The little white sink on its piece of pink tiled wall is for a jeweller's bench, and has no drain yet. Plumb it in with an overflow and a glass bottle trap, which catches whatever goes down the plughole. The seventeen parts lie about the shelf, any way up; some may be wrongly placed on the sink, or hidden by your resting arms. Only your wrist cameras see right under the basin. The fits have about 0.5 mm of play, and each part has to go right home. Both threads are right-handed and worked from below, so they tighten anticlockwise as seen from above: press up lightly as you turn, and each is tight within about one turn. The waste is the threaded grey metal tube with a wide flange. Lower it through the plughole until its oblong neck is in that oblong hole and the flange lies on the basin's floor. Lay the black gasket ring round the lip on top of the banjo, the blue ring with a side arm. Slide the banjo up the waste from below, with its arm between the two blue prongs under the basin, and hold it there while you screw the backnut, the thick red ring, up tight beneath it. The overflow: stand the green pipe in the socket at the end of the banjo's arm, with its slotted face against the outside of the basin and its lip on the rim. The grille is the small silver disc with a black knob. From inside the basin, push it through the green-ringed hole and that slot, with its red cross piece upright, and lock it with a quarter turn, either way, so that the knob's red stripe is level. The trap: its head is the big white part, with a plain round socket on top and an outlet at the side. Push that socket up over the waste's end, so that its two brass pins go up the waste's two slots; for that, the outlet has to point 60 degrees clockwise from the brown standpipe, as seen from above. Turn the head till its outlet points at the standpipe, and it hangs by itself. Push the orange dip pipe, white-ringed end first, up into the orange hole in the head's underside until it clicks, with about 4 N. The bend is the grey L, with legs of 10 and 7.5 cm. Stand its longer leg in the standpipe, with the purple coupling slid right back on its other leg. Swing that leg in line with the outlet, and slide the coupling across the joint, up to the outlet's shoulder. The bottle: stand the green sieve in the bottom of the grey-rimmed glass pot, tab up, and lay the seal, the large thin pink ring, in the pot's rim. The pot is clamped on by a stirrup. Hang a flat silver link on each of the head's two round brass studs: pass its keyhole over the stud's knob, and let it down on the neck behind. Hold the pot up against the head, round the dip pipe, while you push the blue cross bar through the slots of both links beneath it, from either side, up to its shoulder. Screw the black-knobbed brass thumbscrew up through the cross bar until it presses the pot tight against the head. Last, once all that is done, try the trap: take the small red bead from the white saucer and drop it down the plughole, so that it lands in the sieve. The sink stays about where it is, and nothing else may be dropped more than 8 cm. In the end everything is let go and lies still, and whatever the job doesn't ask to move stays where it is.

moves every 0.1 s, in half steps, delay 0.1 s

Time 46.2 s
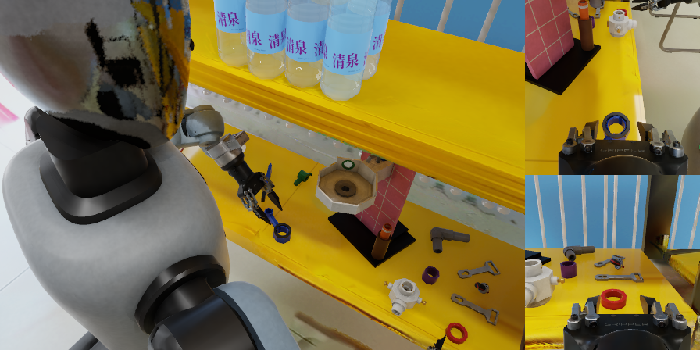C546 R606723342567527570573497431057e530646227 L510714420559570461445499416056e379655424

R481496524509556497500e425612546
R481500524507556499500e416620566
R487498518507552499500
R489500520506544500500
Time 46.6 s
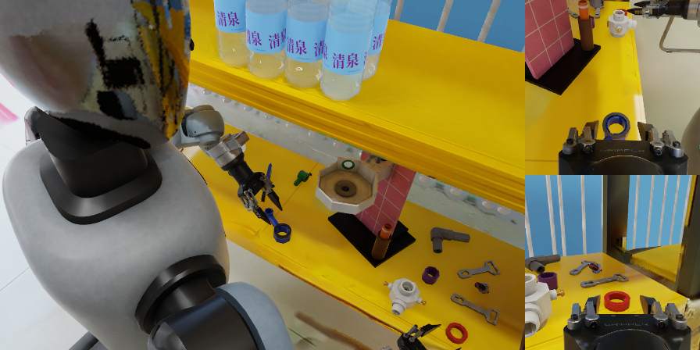C546 R603723346590522539540499408057e517665237 L510714420559570461445499416056e379655424

R494502514503534500500
R496504510501524499505
R501504501501512499500
R500504500
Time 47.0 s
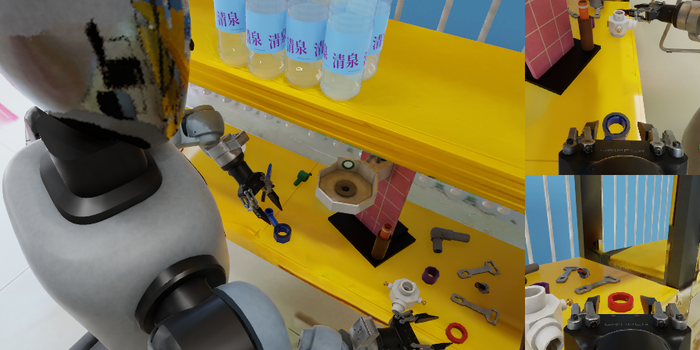C546 R602723349595521522523501403061e511676249 L510714420559570461445499416056e379655424

hold
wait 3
R524518499497502500500
R548534500
R549532505499500499495
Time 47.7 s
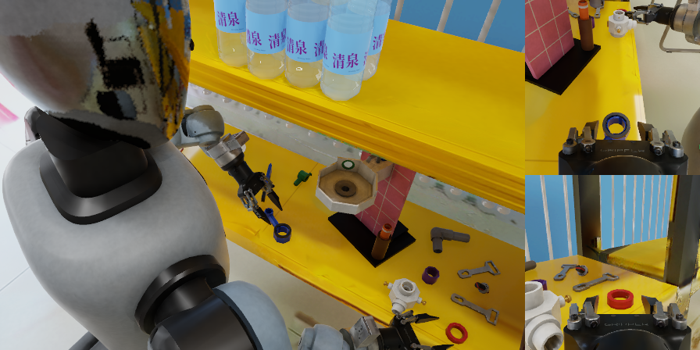C546 R606727349595521522522500402061e511677251 L510714420559570461445499416056e379655424

R538526505500500500495
R524518504499500501490
R516508504500500500493
R508504503500500500478
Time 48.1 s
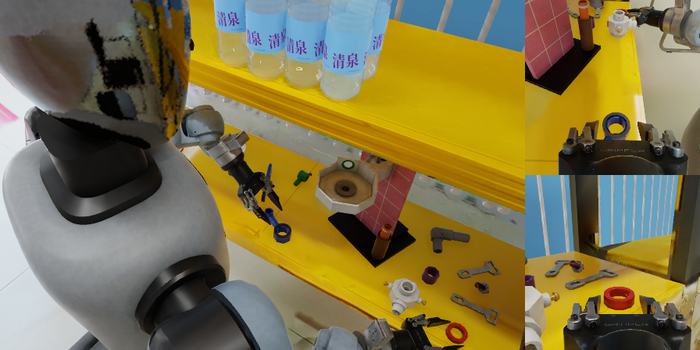C546 R612730349595521522522500402052e514678254 L510714420559570461445499416056e379655424

R501504501500500500481
R501500501500500500488
R500500503500500500491
R500500503500500500491
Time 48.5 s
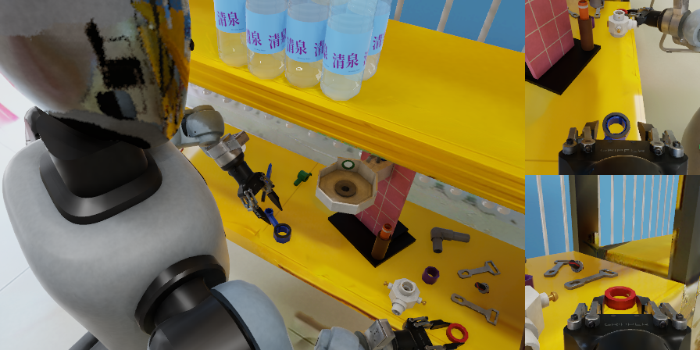C546 R612731350595521521522500402044e514678254 L510714420559570461445499416056e379655424

R499500501500500500491
R500484500
R500466500
R501444499
R500434500e493492479
R499456501e490498487
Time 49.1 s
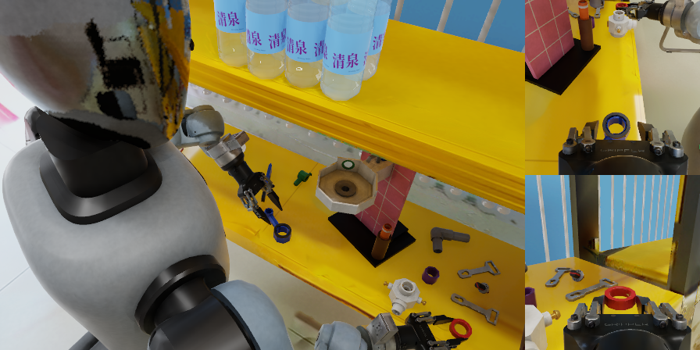C546 R612722350595521521522499402044e514677253 L510714420559570461445499416056e379655424

R497484500
hold
hold
hold
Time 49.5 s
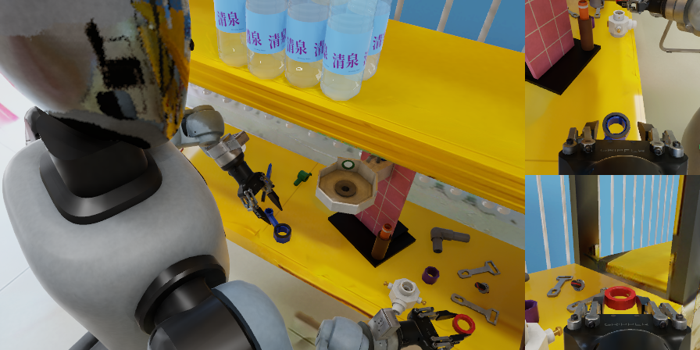C546 R612720350595521521522500402044e514675250 L510714420559570461445499416056e377655423

hold
R511480486491498506490 L493504507497492494500
R523462475482496510490 L486506511496484490500
R514436475473490513490 L476512515494474483493
R493430484466486520490 L472512520493468476493
R450430512467480524490 L462518524490462473489
